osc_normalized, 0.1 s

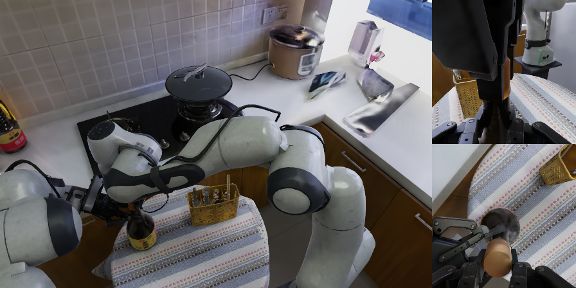R 423 128 270, 0 -2 -100, -65 -76 2, 34. L 425 123 210, -40 -85 -34, -90 43 0, 33. Camera -168 61 1145, 63 -24 -74, -36 -93 0

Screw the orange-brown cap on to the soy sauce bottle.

[0.000, 0.000, 0.000, -0.001, 0.003, -0.016, 1.00, 0.000, 0.000, 0.000, 0.000, 0.000, 0.000, 1.00]
